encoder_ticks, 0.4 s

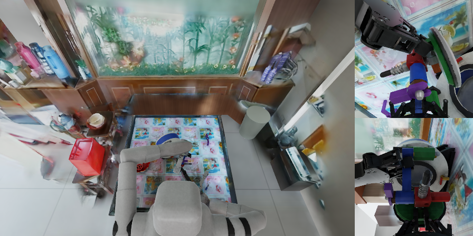R joints 18 41 -77 -108 128 -37 19, 390 -7 111, 85 53 -3, 0 -6 -100, 10. L joints -101 7 111 -77 19 -34 -57, 477 -44 137, 26 -9 -96, 35 94 0, 11. Camera -72 14 1237, 64 0 -77, 2 -100 1
2249,2515,1171,820,3500,1625,2265,10,902,2127,3307,1167,2259,1663,1394,11

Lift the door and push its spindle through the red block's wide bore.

2245,2525,1175,816,3506,1629,2271,0,902,2127,3307,1167,2259,1663,1394,0
